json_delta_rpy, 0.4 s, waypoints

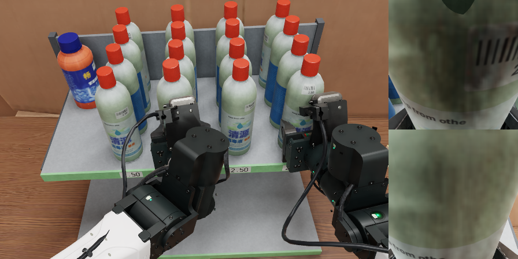R 419 -149 337, 96 19 -20, 20 -98 1, 58. L 402 71 346, 96 19 -22, 20 -98 2, 57. Camera -9 8 793, 67 6 -74, 4 -100 -5

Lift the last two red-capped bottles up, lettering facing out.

{"right": {"position": {"x": -4.4, "y": 3.4, "z": -4.1}, "rotation": {"roll": 1.0, "pitch": -1.3, "yaw": 1.0}, "grip": 0.81}, "left": {"position": {"x": 2.5, "y": -5.7, "z": -16.0}, "rotation": {"roll": 1.3, "pitch": 1.5, "yaw": -1.0}, "grip": 0.81}}
